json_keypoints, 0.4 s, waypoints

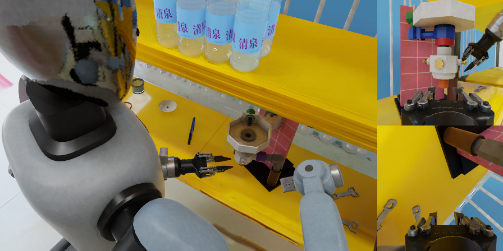R 619 -175 114, 67 16 -72, 35 79 51, 33. L 427 51 103, 84 -54 2, -54 -84 -1, 33. Camera -61 -361 924, 42 56 -71, 80 -60 0
{"right": {"points": [538.6, -194.8, 200.8, 609.9, -196.1, 100.6, 628.6, -154.1, 127.6]}, "left": {"points": [325.4, 115.1, 101.2, 412.4, 28.3, 103.2, 440.9, 73.1, 103.6]}}

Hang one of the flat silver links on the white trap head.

{"right": {"points": [628.9, -209.6, 166.3, 674.6, -255.3, 61.9, 696.6, -207.6, 63.8]}, "left": {"points": [325.4, 114.9, 101.3, 412.2, 27.9, 103.2, 441.1, 73.2, 103.6]}}
